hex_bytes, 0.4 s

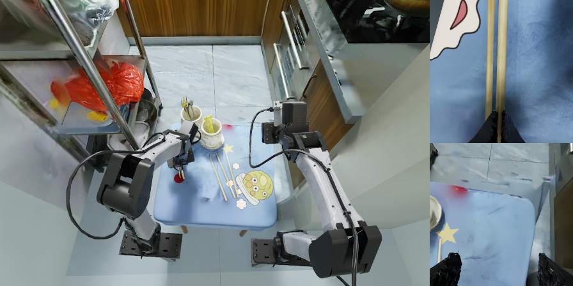R 215 646 458, -7 72 69, 99 0 11, 59. L -125 836 421, -13 97 21, 95 6 29, 6. Camera 869, 2 85 52, 100 -2 0

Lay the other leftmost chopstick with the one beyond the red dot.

8008008008008008005CC7DF80A8817FA8067FBFFF
